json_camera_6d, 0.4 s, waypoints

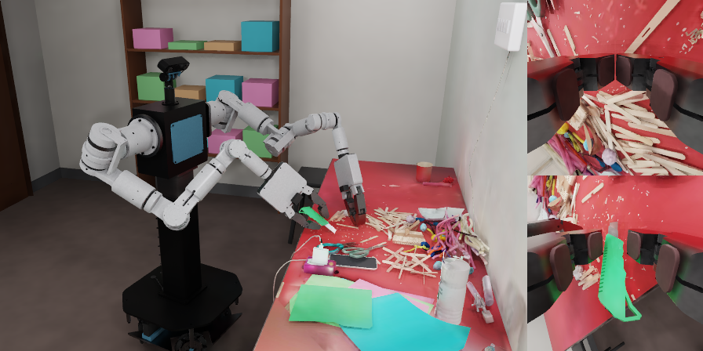R 225 179 1866, 71 62 32, -64 77 -7, 35. L 388 199 1929, 20 97 -17, -19 20 96, 14. Base. Camera 866, 0 -94 -34
{"right": {"position": [0.225, 0.179, 1.866], "rotation": [0.286, 0.153, -0.946, -0.640, 0.766, -0.069], "gripper": 0.035}, "left": {"position": [0.388, 0.199, 1.929], "rotation": [-0.963, 0.158, -0.220, -0.186, 0.205, 0.961], "gripper": 0.014}, "base": [0.000, 0.000, 0.000]}

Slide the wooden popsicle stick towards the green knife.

{"right": {"position": [0.218, 0.174, 1.864], "rotation": [0.224, 0.299, -0.928, -0.660, 0.747, 0.081], "gripper": 0.035}, "left": {"position": [0.388, 0.199, 1.929], "rotation": [-0.963, 0.158, -0.220, -0.186, 0.204, 0.961], "gripper": 0.014}, "base": [0.000, 0.000, 0.000]}
